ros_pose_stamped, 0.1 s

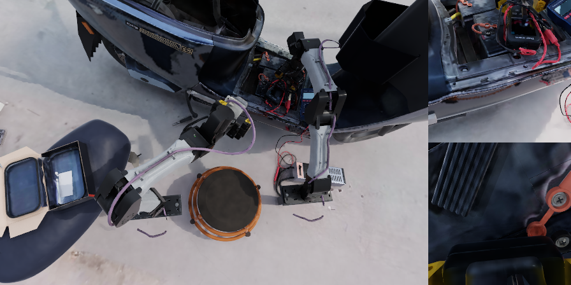R 498 -298 40, 5 -4 -100, -73 -69 -1, 65. L 278 -16 200, 63 -61 -49, -69 -72 1, 90. Camera -84 137 953, 32 -8 -94, -9 -99 6
right_pose: {position: {x: 0.4982, y: -0.2981, z: 0.0399}, orientation: {x: 0.917, y: -0.396, z: 0.033, w: 0.009}}
right_gripper: {position: 0.0651}
left_pose: {position: {x: 0.2778, y: -0.0161, z: 0.1997}, orientation: {x: 0.800, y: -0.320, z: 0.470, w: 0.191}}
left_gripper: {position: 0.0895}

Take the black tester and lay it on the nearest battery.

right_pose: {position: {x: 0.4955, y: -0.2949, z: 0.0270}, orientation: {x: 0.916, y: -0.399, z: 0.020, w: 0.013}}
right_gripper: {position: 0.0423}
left_pose: {position: {x: 0.2776, y: -0.0159, z: 0.1995}, orientation: {x: 0.800, y: -0.320, z: 0.469, w: 0.191}}
